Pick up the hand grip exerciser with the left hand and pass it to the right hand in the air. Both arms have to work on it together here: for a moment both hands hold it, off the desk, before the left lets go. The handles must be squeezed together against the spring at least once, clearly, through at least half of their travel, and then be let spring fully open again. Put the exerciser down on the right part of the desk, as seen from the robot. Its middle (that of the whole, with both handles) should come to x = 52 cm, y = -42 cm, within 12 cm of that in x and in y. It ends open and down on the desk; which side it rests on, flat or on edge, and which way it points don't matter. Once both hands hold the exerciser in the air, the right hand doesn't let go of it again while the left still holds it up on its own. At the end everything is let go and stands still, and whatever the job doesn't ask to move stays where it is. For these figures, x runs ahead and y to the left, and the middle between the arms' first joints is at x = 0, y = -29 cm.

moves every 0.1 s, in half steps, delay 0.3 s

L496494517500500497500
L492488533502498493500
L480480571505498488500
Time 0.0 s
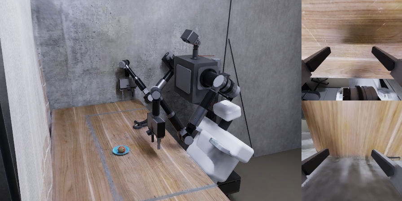C520 R454683794501600500406501466082e502675763 L508681585500600499463501593082e554679602

L473476600507496483500
L468476618507496483500
L466480622507496481500
L466484625507496481500
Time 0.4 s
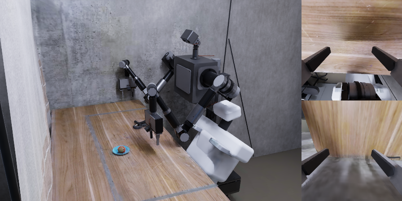C520 R454683794501600500406501466082e502675763 L505677598508600503460501592082e547676611

L467486627508496482500
L467490627508496482500e469466574
L467492627510496481500e474464565
L469496623507498481500
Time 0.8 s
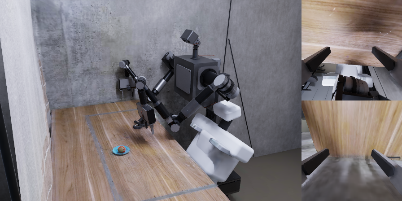C520 R454683794501600500406501466082e502675763 L498674624521597509456501590082e537669629

L470498627508496482500
L470504621508496482500
L472506614508496482500
L478510593505496485500
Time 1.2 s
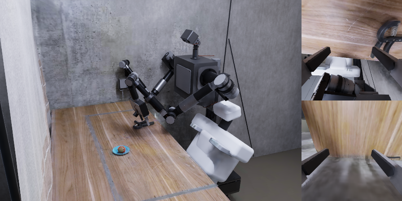C520 R454683794501600500406501466082e502675763 L491673651534593517451501587082e532662640

L482514574504498486500e480466486
L487514549502500490500e486476483
L493512525500500494500
L498508510
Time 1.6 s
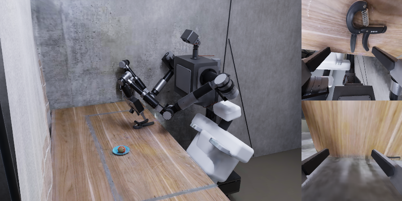C520 R454683794501600500406501466082e502675763 L486674673543587524450501586082e528656639

L500504503e499498490
Le498498489
hold
hold
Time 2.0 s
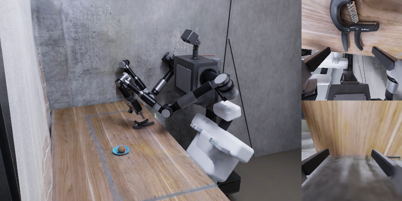C520 R454683794501600500406501466082e502675763 L485676677545586524450502586082e526653638

hold
L507516499
L510528499
L517548501
L521560503e520536456
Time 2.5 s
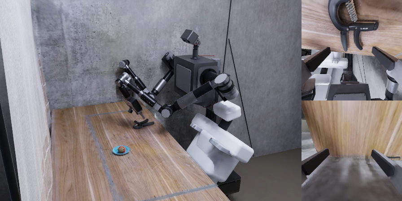C520 R454683794501600500406501466082e502675763 L485677676545586524450502587082e527655636

L518558503e515526447
L514550495
L508534501
L507520502e503502470
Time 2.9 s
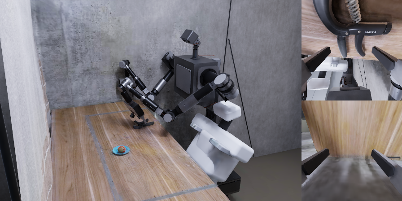C520 R454683794501600500406501466082e502675763 L488687677545586524450502586082e530660632

L503510500500498500460e498496470
L500504494497498500460
L500500500500500500460
L500500500500500500460
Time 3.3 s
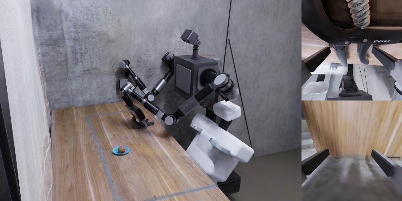C520 R454683794501600500406501466082e502675763 L490692678545586525449502586060e531662627

L500502500500500500460
L500502500500500500460
L500500500500500500460
hold
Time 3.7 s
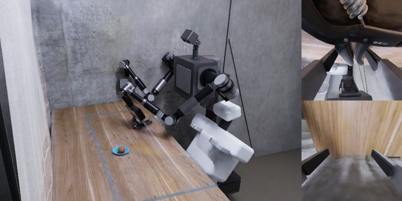C520 R454683794501600500406501466082e502675763 L490692677545586525449502586048e531662626

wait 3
R492496488 L497486500
R485492476 L494472500
R474484449 L470448508500484500490
R464478428e489482488 L446430518502470499490e467436484
R462472414e486480491 L422434536504458499490e464426483
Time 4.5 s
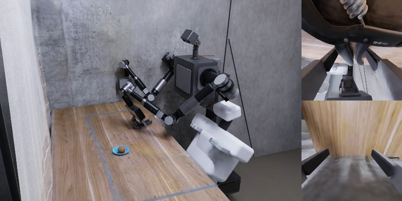C520 R452683791502600500406502466082e501673762 L489690677545586524449503586048e529658626

R462472417 L405446543503450500490
R466470410 L405460556504448502490
R471468406 L407468570504448502490
R474466406500500503500e487472485 L415480579506448500490e486462520
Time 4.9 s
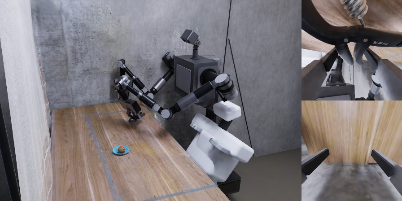C520 R444677773502600501406502467082e500667757 L471677685534585540422501563048e523646627

R477466406e482476492 L419484587506448500490e489470518
R480468414 L428492584503450500490
R486466411 L436494591504450502490
R490470424e491468484 L451498580504460502490
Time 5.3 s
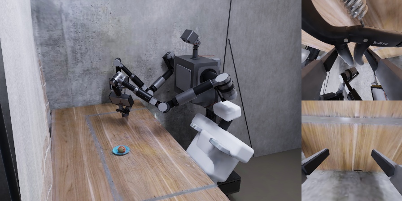C520 R438671753501600500406501467082e498659751 L452673702514583554404499527048e521640633

R493476437e489476494 L464502568501468502490e498494513
R495484464 L476502545501478502490e495488497
R499490477 L487502525500488503490
R499496487 L494500508
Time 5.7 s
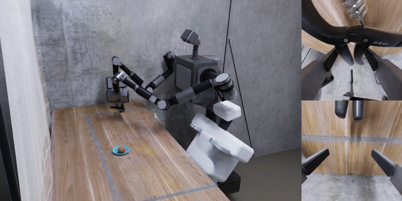C520 R436666739501600500406501467082e497653748 L442672717498582557400498499048e520639637

R499498496 L500500503
hold
hold
hold
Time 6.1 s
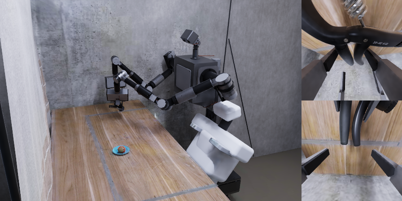C520 R436664736500600501406501467082e497651747 L441672720494582557400497494048e520639637

hold
R505512490500502500486
R508524479498502501486
R513534473500502500495
R515538468
R512528477
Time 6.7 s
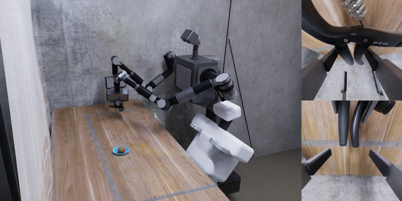C520 R436666734500600500405500468070e498653747 L441672720494582557400497494048e520639637

R508518488500502500500
R503508495500502500460
R502502499500500500460
R500500500500500500460
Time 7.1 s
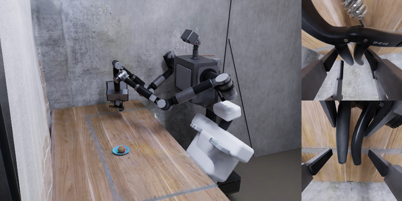C520 R439672729500600500405500469069e500656747 L441672720494582557400497494048e520639637

R500500500500500500460
R500500500500500500460
hold
hold
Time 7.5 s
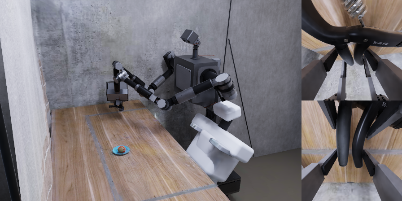C520 R439672729500600500405500469045e500657748 L441672720494582557400497494048e520639637

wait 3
L500500500500500500536
L500500500500500500536
L500500500500500500524
hold
hold
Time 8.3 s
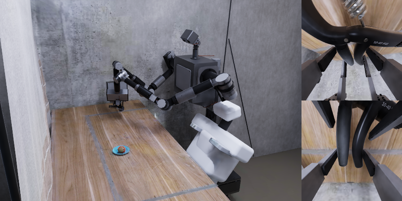C520 R439673729500600500405500469045e500657748 L441672720494582557400497494083e520639637

hold
L502486490
L504472478
R498510504 L521452448
R498520510499500498490 L537436420e502498414
R496540517496500495490 L543448415e508504406
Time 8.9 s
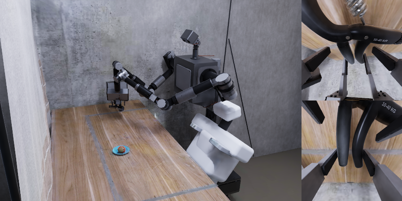C520 R439673729500600500405500469045e501658748 L441670718494582557400497494083e520638633

R493556519493500495490 L547464417
R495562518493500495490 L536480444
R498560515496500495490e522522504 L521490466
R498550510e521514497 L508496482
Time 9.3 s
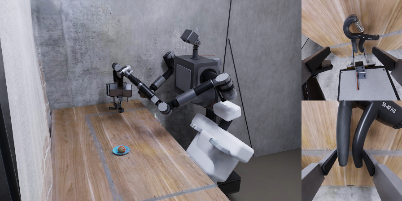C520 R438680731502600497405501469045e502661749 L451658702494582557400497494083e521639621

R504540502496500495490 L503500495
R503526500 L500500500e498488489
R501516502 Le498486489
R500508500
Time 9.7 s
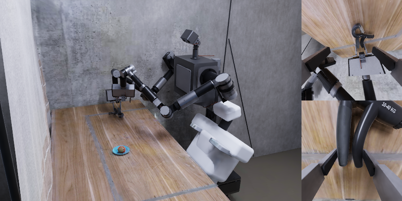C520 R437691734505600495405503469045e505665751 L453657698494582557400496494083e523641615

hold
hold
hold
hold
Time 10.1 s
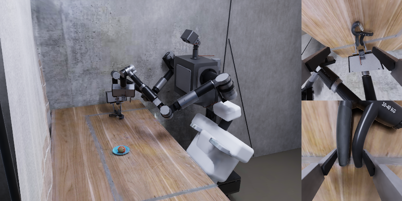C520 R437693733505600494405503469045e506666751 L454657697494582557400496494083e523640613

R500500500500500500538
R500500500500500500538
R500500500500500500526
hold
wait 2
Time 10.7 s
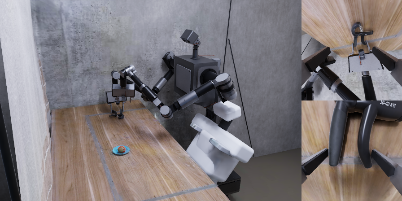C520 R437693733505600494405503469082e506666751 L454657698494582557400496494083e523640613

R500490497
R502480493
R502458493
R502440493
R499432498
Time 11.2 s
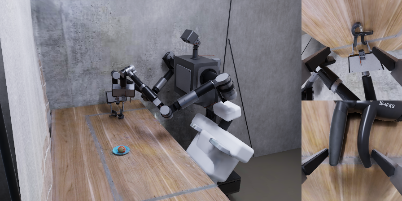C520 R438690733505600494405503469082e505664750 L454657698494582557400496494083e523640613

R495432504
R495450507
R495468507
R497486503
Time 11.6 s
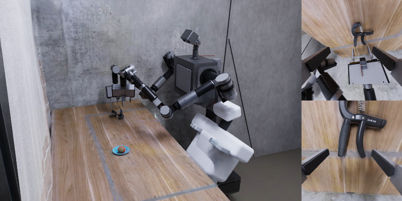C520 R438678732505600494405503469082e502660749 L454657698494582557400496494083e523640613

hold
hold
hold
hold
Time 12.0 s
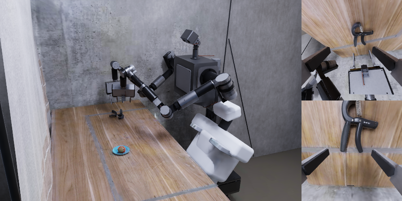C520 R437674733505600494405502469082e499657748 L454657698494582557400496494083e523640613

hold
hold
hold
hold
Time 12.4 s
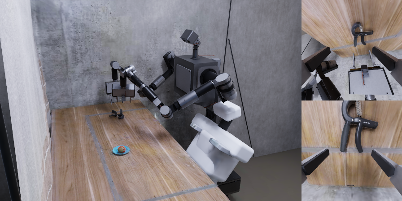C520 R437674733505600494405502469082e499657748 L454657698494582557400496494083e523640613

hold
hold
hold
hold
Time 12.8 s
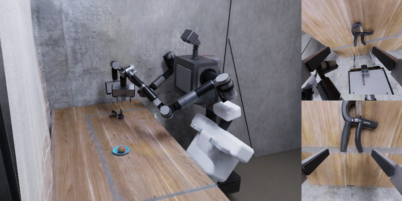C520 R437674733505600494405502469082e499657748 L454657698494582557400496494083e523640613

hold
hold
hold
hold
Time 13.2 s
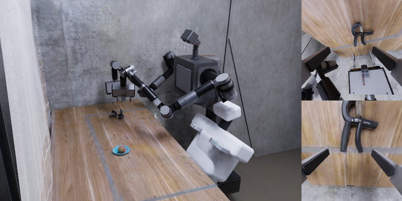C520 R437674733505600494405502469082e499657748 L454657698494582557400496494083e523640613

done
